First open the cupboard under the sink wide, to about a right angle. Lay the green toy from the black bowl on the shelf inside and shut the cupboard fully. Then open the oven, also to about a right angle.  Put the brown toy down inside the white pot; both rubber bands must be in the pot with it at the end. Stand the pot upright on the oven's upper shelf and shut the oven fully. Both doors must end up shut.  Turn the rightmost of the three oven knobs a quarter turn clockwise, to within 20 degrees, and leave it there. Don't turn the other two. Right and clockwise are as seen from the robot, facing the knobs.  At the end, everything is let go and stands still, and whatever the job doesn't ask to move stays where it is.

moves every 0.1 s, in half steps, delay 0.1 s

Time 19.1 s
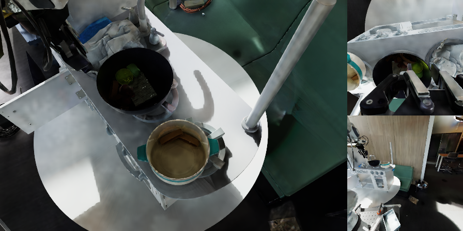C564 R460605329515599506450502587040e409540212

R583500527498484510500
R576502528498486510500
R563502526500488508500
R554500526498490507500
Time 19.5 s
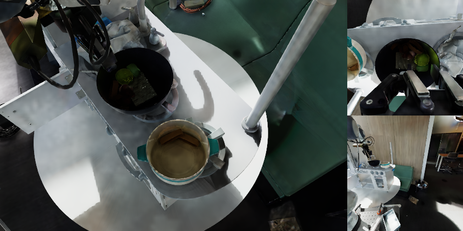C564 R470606330511599505445501583040e415544216

R546498523500492506500
R542498521500494503500
R539498518500494503500
R538498517499494501500
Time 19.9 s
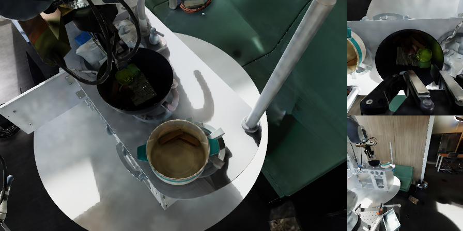C564 R474607331508600505443500582040e419547218

R538498514499494501500
R539500515
R535500514
R529500514
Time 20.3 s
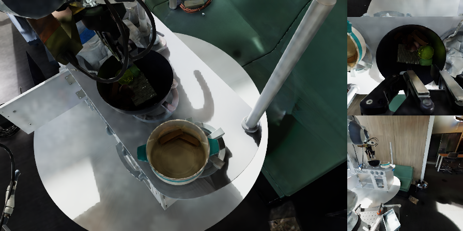C564 R477607332506600505441499581040e421549220

R524498511
R521496511
R520496509
R520496509
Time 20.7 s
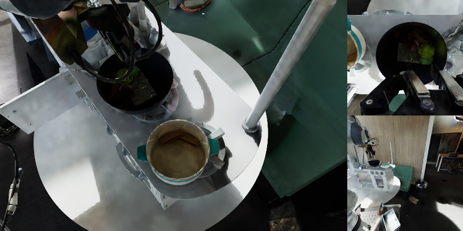C564 R477607332506600505441499581040e422550221

R518496510
R514496509
R510496507
R504496504
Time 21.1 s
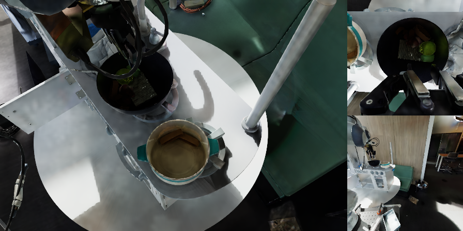C564 R480607333507600505440500580040e423551222

hold
hold
hold
R499500496
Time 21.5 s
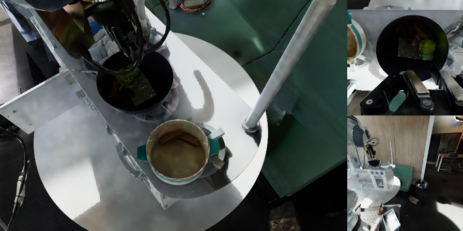C564 R480607334507600505440500580040e423552223

R499502496
R499502496
R499502496
R499502496
R499502496
R499502496
R499502496
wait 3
R500496497
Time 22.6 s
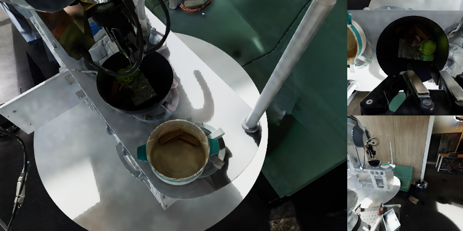C564 R480608334507600505440500580040e423552223

R500496497
R489516505504490507511
R478536512507480513511
R467562523512472519508
R461576531513468523500
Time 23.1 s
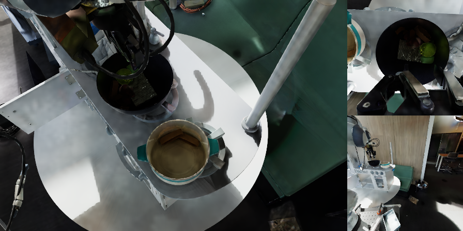C564 R478611334503600506435498576051e423552222

R464568529514472520500
R471564527511480514500
R479558528511488512500
R482552528508492509500
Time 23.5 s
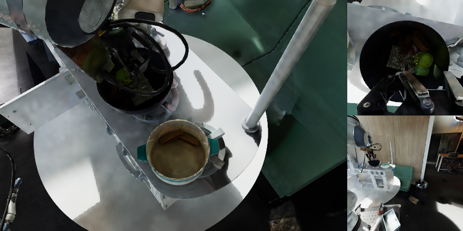C564 R475621335496600508427491568051e425552221

R485546525508494509500
R488532525508496509500
R492526524507498507500
R496522523508498506500
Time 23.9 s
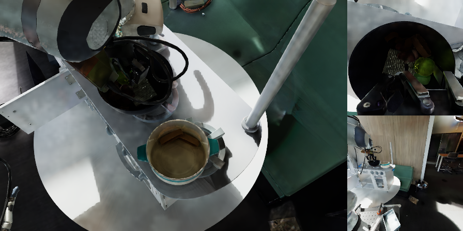C564 R473627335494599508425490566051e425552221

R496522523508498506500
R496522523508500506500
R497522520508500506500
R495522521508500506500
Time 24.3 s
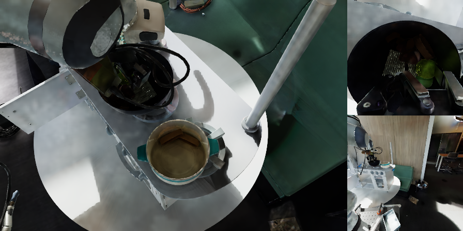C564 R474629334494599509425490566051e425552221

R495520521505500506500
R494514522505500506500
R494508522505500506500
R495506524507500504500
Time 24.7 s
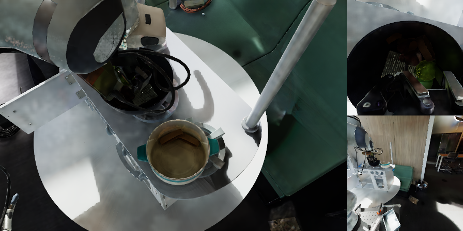C564 R474631334494599509425490566051e426552220

R495506524507500504500
R495506524507500504500
R495506521505500506500
R497504517504500504500
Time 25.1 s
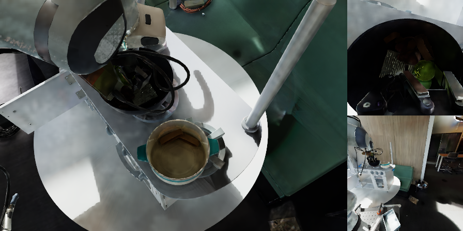C564 R474632336493599510425488566051e426552221

R500500511
R503496509
R501496507
R501496504
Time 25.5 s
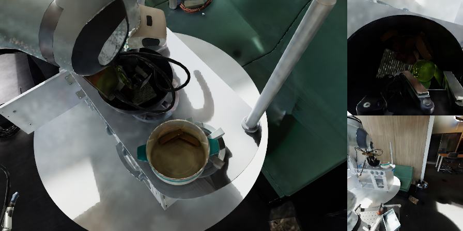C564 R474632337492599512426486566051e427553221

hold
hold
hold
hold
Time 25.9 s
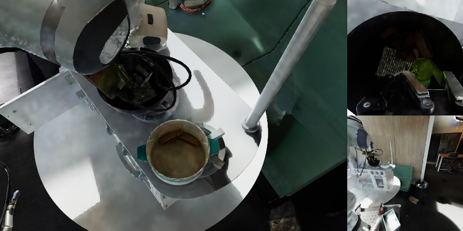C564 R474632337492599512426486565051e427553221

hold
hold
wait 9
R500500500500500500460
R500500500500500500460
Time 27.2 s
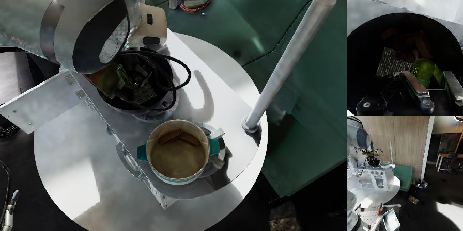C564 R473632337492599512426486565048e427553221

R500500500500500500460
R501500499500500500461
R501500499500500500470
R501500499500500500470
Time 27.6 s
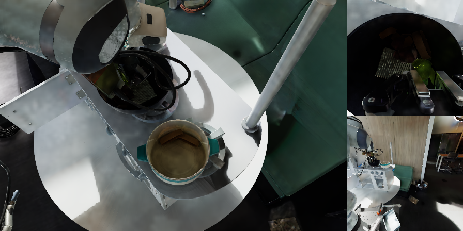C564 R473632337492599512426486565031e427553221

R501500499500500500470
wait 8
R503474497
R504450493
R506412492
R507384490
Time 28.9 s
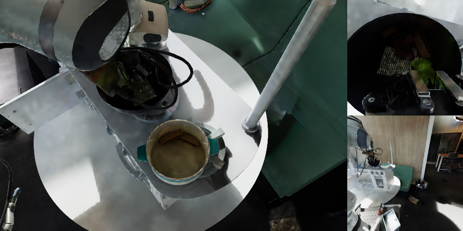C564 R474627337491599512426486565030e427553221

R505378490
R502384493
R497424497
R497462500
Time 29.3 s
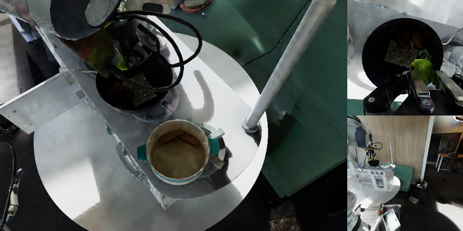C564 R475610335491599512426486565030e426552221

R497490503
R499504501
R500506503
R500504503
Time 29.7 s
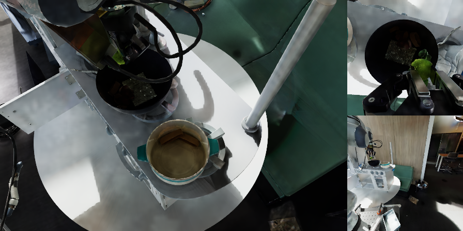C564 R475608335491599512425486565030e425552221

R500504503
R500504503
hold
hold
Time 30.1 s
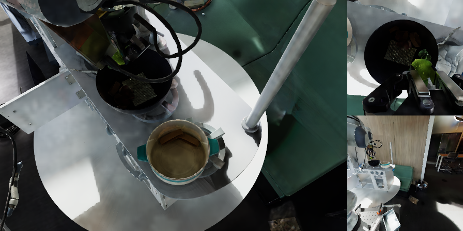C564 R475609335491599511425486565030e425552221

hold
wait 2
R478504491503508492490
R454508480506518483490
R427514467509526475490
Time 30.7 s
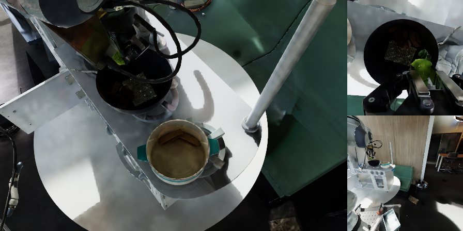C564 R474609337493599513426486566030e423550220

R407514448509530469490
R412512435507528469490
R412518426508530468490
R416528422508532465490
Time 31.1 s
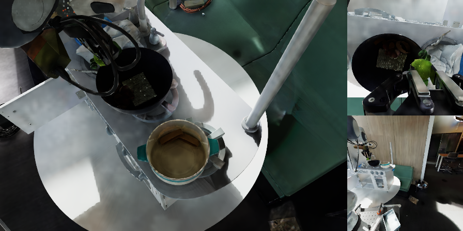C564 R462610335506598518434490574030e411542212

R430532428508528468490
R431542433507526466490
R431548438508526465490
R435548446510526466490
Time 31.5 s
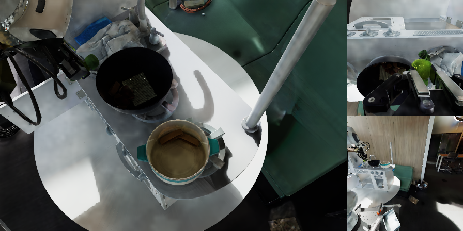C564 R451615329521596520443496582030e399536204

R434560453512522466490
R436566458512520466490
R439574464514518468490
R454556469511514476490
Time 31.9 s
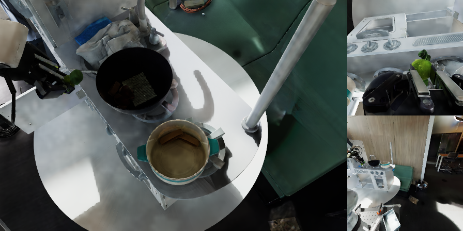C564 R441624326537590521452499588030e392534200

R463562478509510480490
R469566485509508480490
R469578493511506479490
R470568498510504485490
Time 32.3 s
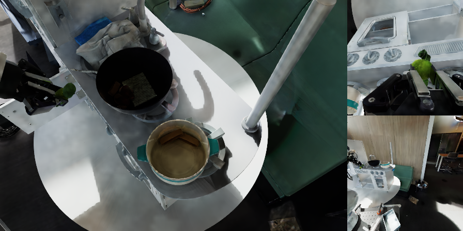C564 R437632324548585521457501590030e391534201

R470578506509500489490
R474584513507500490490
R473596518509498489490
R473582515506498495490
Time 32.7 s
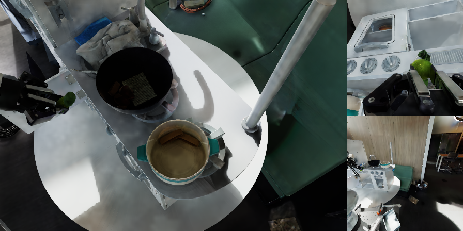C564 R434643325554581524459501591030e395536205

R471586516506498495490
R474586516504498493490
R475590520506498489490
R480572519504500493490
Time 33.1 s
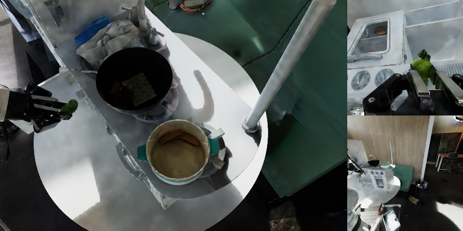C564 R431655327557578526458500591030e401539212

R481576523504500493490
R484580526505500490490
R484590529506498489490
R482574522506498492490
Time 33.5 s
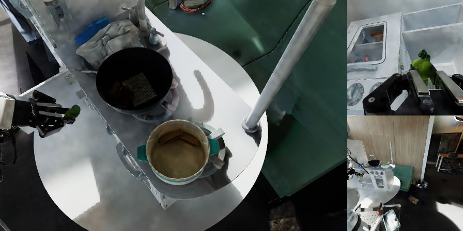C564 R430666329561575527459501591030e406544220

R486578526504498493490
R495580532506498492490
R497586538507498490490
R496572531506498492490
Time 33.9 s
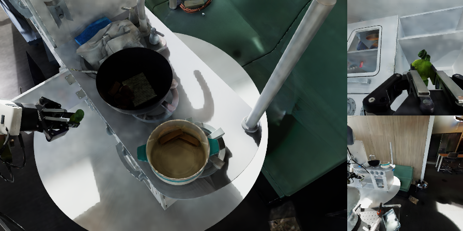C564 R430677332564571528458501591030e410551229

R503574535506498495490
R516572543506498495490
R527574549506498495490
R520560542504498496490
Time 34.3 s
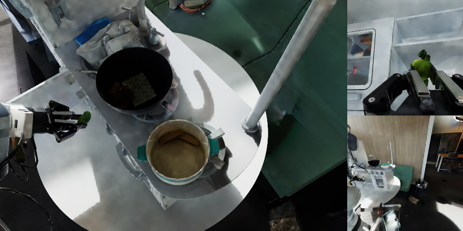C564 R432687336566569530459501591030e413558236

R530552543
R541542549
R555538556
R541530547504496499490
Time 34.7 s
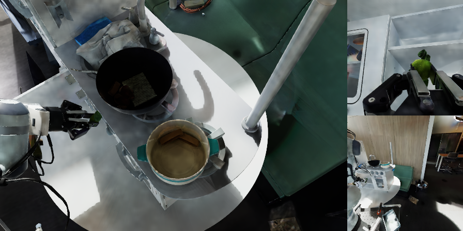C564 R440694342568567529460501592030e416566242

R541532547
R538530546500494503490
R537526548498492504490
R535524546498492504490
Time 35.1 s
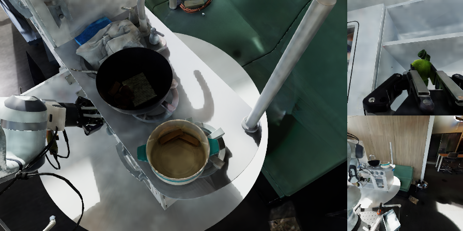C564 R449697347570566529462501592030e419571245

R524522540498490504490
R516524534500490506490
R508524529500490506490
R503524524500490506490
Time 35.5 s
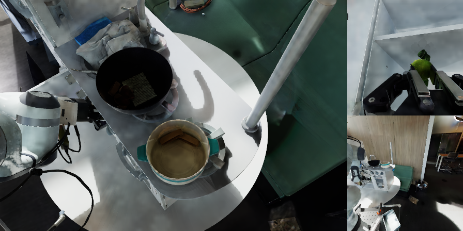C564 R454699351570565529462501592030e421576246

R502522523500490506490
R501520521500490506490
R501518521500492506490
R502518520500492506490
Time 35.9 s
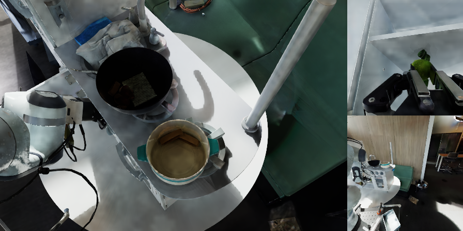C564 R457701352570565529462501592030e422578247

R498516518500492506490
R494514514500490506490
R490512512498490507490
R487508509498490507490
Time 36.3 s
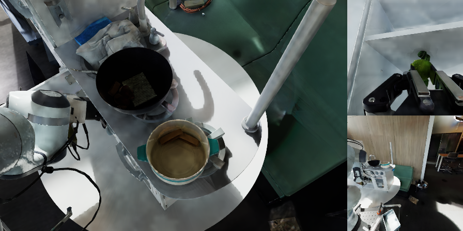C564 R458702353570565529462501592030e422580248

R486508508500490506490
R487508507500492506490
R489508505498492504490
R490508501498496504490
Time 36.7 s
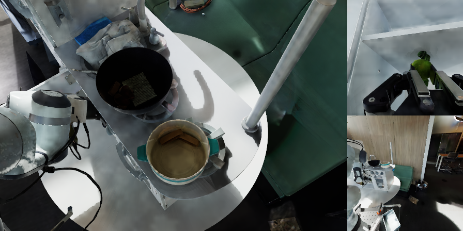C564 R457702354569566531459500591030e423580248

R492506500
R490506498
R490506498
R490506498
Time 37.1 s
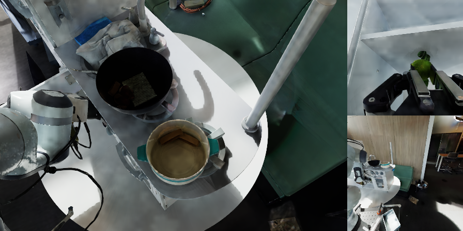C564 R457702355568566531458500591030e423580248

R492506497
R494506497
R497506494
R499506496
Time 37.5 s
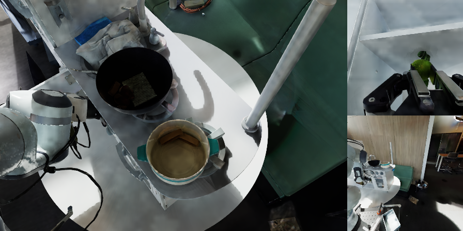C564 R457702355567567531458500591030e423580248

R499506496
R499506496500500500529
R499506496500500500529
R499506496500500500529
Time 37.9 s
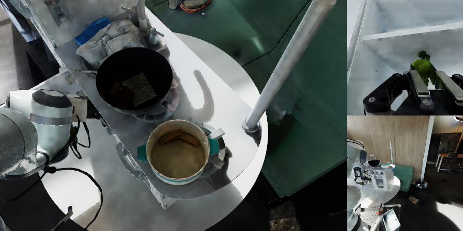C564 R456703355567567531458500591037e423580248

R503500497499500499521
R507488502500500497512
R510480505
R510478505
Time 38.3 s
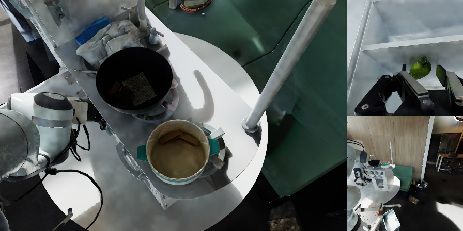C564 R455706354566568531458500591057e423581248

R507480504
R506484503
R503488500
R500494497
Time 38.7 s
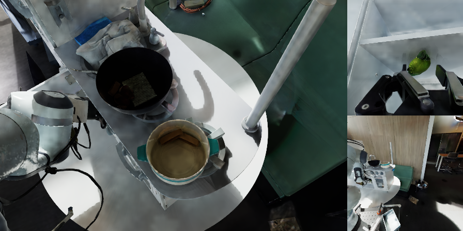C564 R456703355567567531458500591057e423581248

R499498496
R499502496
R499502496
R499502496
R499502496
R499500496
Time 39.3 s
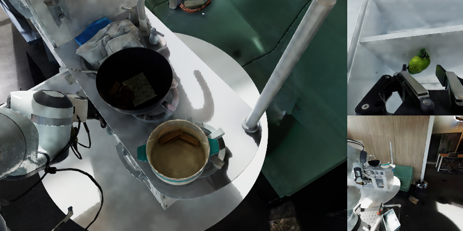C564 R456703355567567531457500590057e423580248

R476476487
R455452476
R429424465
R411404455
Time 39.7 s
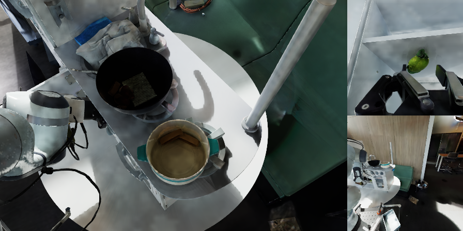C564 R452700354567567532456501590057e421576246

R403390446501506501500
R401386442501508504500
R400382443498512510500
R401380447495514515500
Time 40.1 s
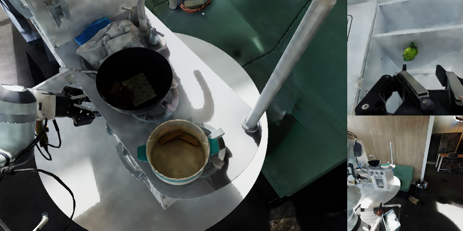C564 R436685349566569531457500590057e415564240

R402378454492516521500
R404376462489516524500
R402378471489518527500
R399380480489518529500
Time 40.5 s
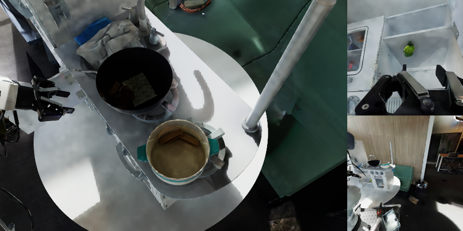C564 R420667343560577523464500593057e408553233

R407408503491518525500
R414432526494520522500
R421456547495520521500
R442480546495516518500
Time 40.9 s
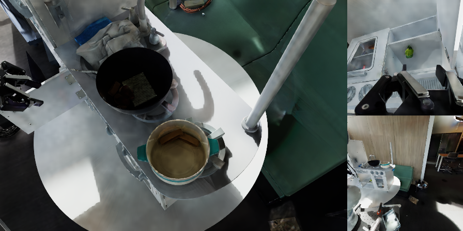C564 R407653343555582516473500596057e403549229

R444502563495516518500
R444518577497518517500
R438526591497522517500
R448528582497520517500
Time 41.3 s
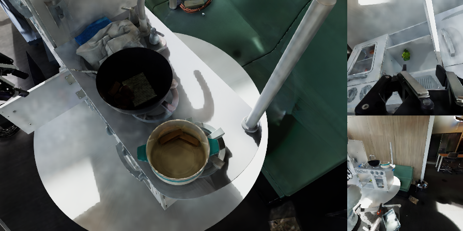C564 R399651349552584512478500597057e401553235

R446532583498522516500
R448536587498524516500
R443536594498528516500
R452534581498524513500
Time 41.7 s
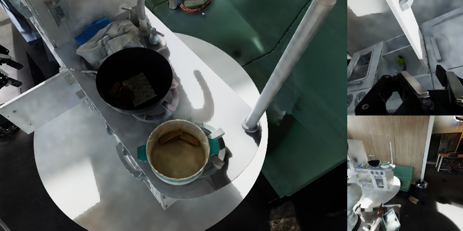C564 R392653358550586508484500599057e398562244

R458560569498522513500
R468584557498520513500
R473602553500520511500
R488610528500512508500
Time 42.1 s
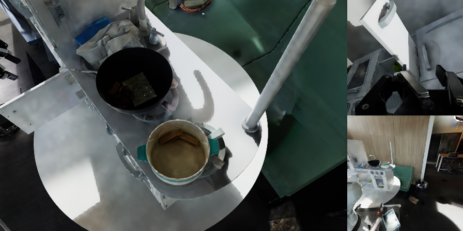C564 R386660366548588505490500599057e393572252

R496610504500506506500
R503584497501504504500
R512552483506498503500
R518528469507492502500
